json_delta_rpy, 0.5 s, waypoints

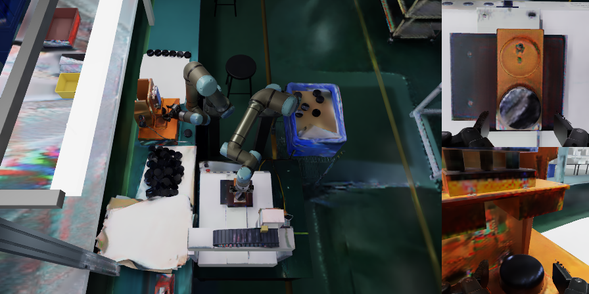R 127 -553 154, -47 -81 -36, -87 50 0, 73. L 731 -33 168, 0 0 -100, 0 100 0, 75. Camera 1319 -154 1963, -45 0 -89, 0 100 0

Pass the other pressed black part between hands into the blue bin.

{"right": {"position": {"x": -20.4, "y": -26.9, "z": -26.1}, "rotation": {"roll": -0.7, "pitch": 0.5, "yaw": 0.0}}, "left": {"position": {"x": 0.0, "y": 0.1, "z": -0.1}, "grip": 0.85}}
